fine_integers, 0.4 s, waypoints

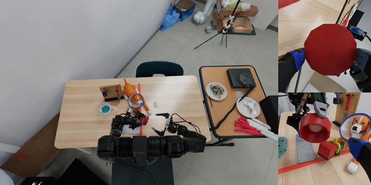R 217 -102 168, 36 93 0, 93 -36 2, 93. L 228 -30 156, 14 -86 -49, 37 -41 83, 73. Camera -122 -6 1276, 46 1 -89, -2 -100 -1
21694,-10200,16827,-14639,-10326,-14907,9255,22832,-2999,15551,20226,4832,-879,7342

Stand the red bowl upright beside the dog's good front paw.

21166,-9966,16314,-14251,-10174,-15081,9344,22812,-4210,16184,19622,4877,-1094,3210
